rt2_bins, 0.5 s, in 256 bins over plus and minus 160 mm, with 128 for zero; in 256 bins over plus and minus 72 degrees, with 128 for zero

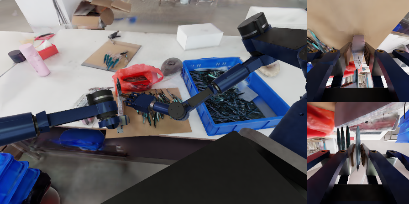R 562 -128 133, 82 55 -18, -56 83 0, 11. L 476 -79 53, 56 -17 -81, 28 96 0, 24. Base. Head -27 48. Camera 16 -29 683, 59 -31 -74, -46 -89 0

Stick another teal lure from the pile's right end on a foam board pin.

0 128 128 125 128 128 128 255 128 128 128 128 128 128 190 128 128 128 128 128
